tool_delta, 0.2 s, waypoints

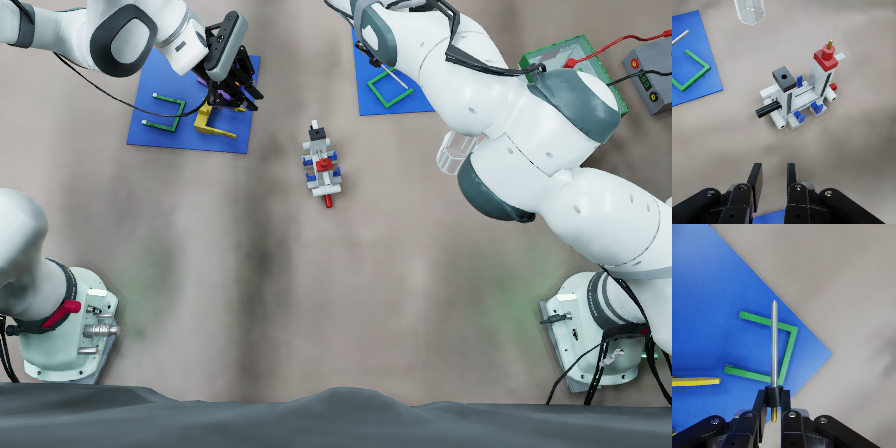R 97 1046 694, 0 99 -17, -65 -13 -75, 15. L -155 979 552, 53 83 -19, -32 -2 -95, 24. Camera 1146, 1 96 29, 100 -1 0

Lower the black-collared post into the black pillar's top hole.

R513530495486488481485 L500500500500500499501
